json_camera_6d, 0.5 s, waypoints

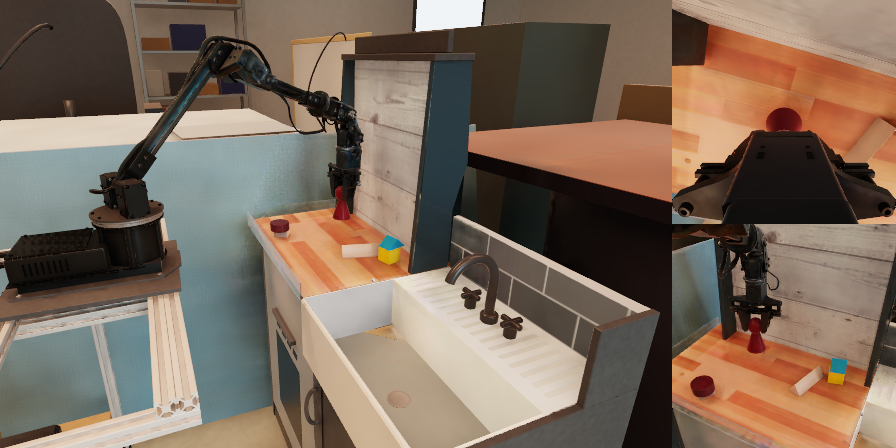R 15 -65 950, -2 94 34, 62 28 -73, 30. Camera 362, 0 -94 -35
{"arm": {"position": [0.015, -0.065, 0.950], "rotation": [0.784, -0.197, 0.589, 0.621, 0.275, -0.734], "gripper": 0.030}}

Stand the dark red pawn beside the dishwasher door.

{"arm": {"position": [-0.051, -0.039, 0.893], "rotation": [0.778, -0.213, 0.591, 0.628, 0.272, -0.729], "gripper": 0.000}}
